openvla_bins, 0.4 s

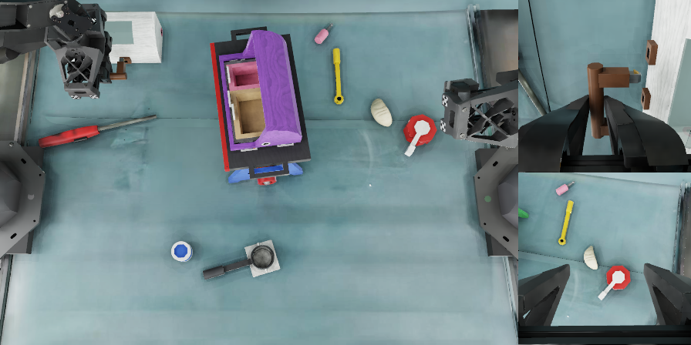R 272 -111 562, -12 -49 86, 99 -16 5, 65. L -273 -172 798, 3 24 97, -1 -97 24, 11. Camera 783, 0 -26 -97

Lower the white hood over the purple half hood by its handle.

128 128 128 128 128 128 255 128 130 137 128 127 128 0
